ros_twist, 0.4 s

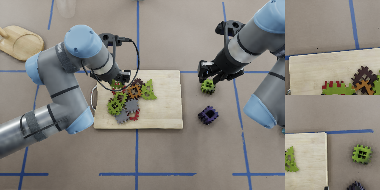R 488 -240 164, -2 19 -98, -4 -98 -19, 45. L 521 68 78, 9 -16 -98, -12 -98 15, 47. Camera 195 -17 815, 35 -1 -94, -1 -100 1

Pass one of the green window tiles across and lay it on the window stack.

right_twist: {linear: {x: -0.038, y: 0.139, z: 0.116}, angular: {x: 1.00, y: 0.13, z: -0.14}}
right_gripper: {position: 0.061}
left_twist: {linear: {x: -0.060, y: -0.054, z: 0.169}, angular: {x: -0.82, y: -0.62, z: -0.63}}
left_gripper: {position: 0.034}
